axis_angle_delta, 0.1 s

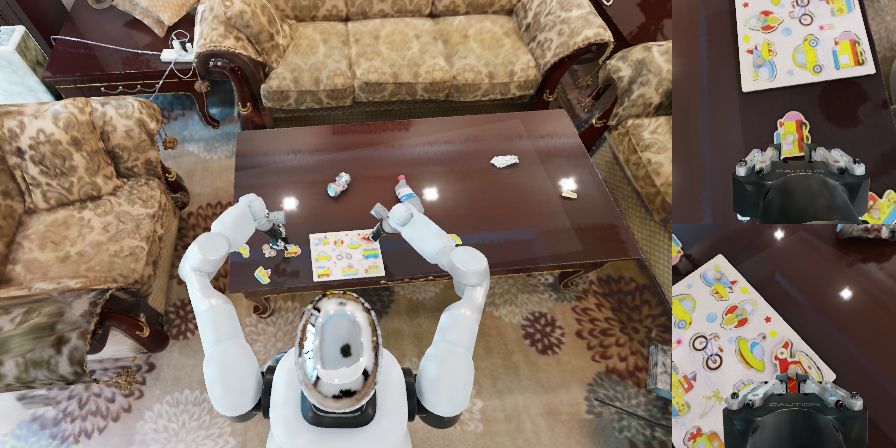R 649 -115 530, 22 32 -92, 82 -57 0, 11. L 599 217 537, 0 -30 -95, -100 1 0, 30. Camera -92 -2 1929, 50 2 -87, 2 -100 -1

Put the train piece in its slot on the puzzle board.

right position: -0.2 -0.1 -0.5; rotation: -0.21 0.02 0.98 0.3; gripper: 0.0
left position: 0.3 -0.8 -1.4; rotation: -0.60 -0.56 0.57 0.3; gripper: 3.0
